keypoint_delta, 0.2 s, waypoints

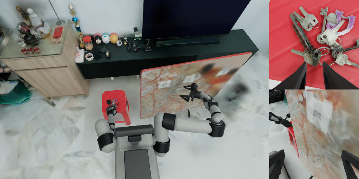R 376 958 545, -80 37 47, 50 0 87, 89. L -271 1433 610, -13 80 58, 96 -6 29, 25. Camera 1463, -1 86 51, 100 1 0

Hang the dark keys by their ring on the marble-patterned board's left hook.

R500500500 L500503507495500499504500502
